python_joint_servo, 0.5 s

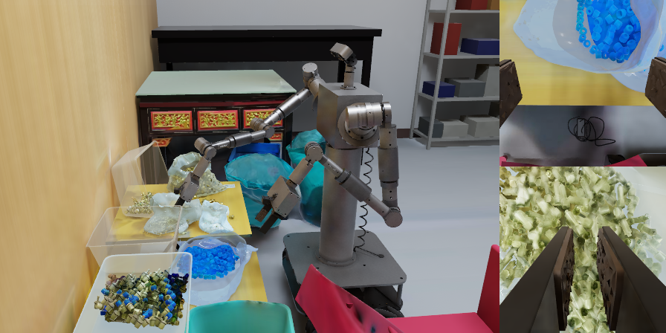R joints 164 -112 -86 -27 -5 59 36, 691 6 66, 54 7 -84, 5 -100 -6, 13. L joints 93 112 -87 -137 8 95 -13, 372 454 210, 58 3 -81, 3 -100 -1, 78. Camera 552 1775 902, -10 -93 -34, -99 10 0
right.servo_j([2.856, -1.958, -1.508, -0.465, -0.083, 1.029, 0.623])
right.gripper.move(0.013)
left.servo_j([1.624, 1.950, -1.521, -2.390, 0.133, 1.651, -0.221])
left.gripper.move(0.078)

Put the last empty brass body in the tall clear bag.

right.servo_j([2.826, -1.969, -1.471, -0.561, -0.111, 1.096, 0.590])
right.gripper.move(0.036)
